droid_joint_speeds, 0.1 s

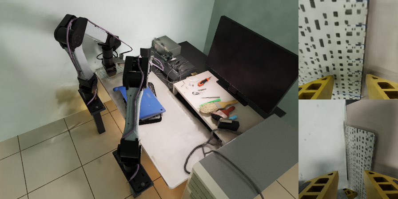R joints 52 141 99 11 -31 74, 317 321 50, 3 90 -44, -4 -44 -90, 34. L joints 32 83 40 -45 -6 36, 172 360 15, -3 11 -99, -6 -99 -11, 43. Camera -123 -568 787, 36 58 -73, 84 -53 -1

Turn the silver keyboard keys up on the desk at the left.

[0.00, 0.00, 0.00, 0.00, 0.00, 0.00, 0.65, -0.01, -0.06, 0.07, -0.15, 0.00, -0.06, 0.54]
